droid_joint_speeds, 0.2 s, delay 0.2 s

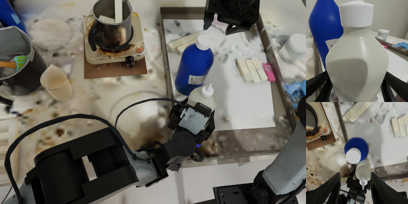R joints 15 107 117 -89 0 30, 369 -234 299, 20 4 -98, -30 -95 -10, 51. L joints -71 143 71 64 -34 -5, 257 -211 101, 78 -62 -10, -62 -78 1, 75. Camera 6 -3 702, 42 -12 -90, -15 -99 6

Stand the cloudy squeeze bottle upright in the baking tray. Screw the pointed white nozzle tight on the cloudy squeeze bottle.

[0.00, 0.00, 0.00, 0.00, 0.00, 0.00, 0.47, 0.01, 0.01, 0.02, 0.01, -0.04, 0.01, 0.31]
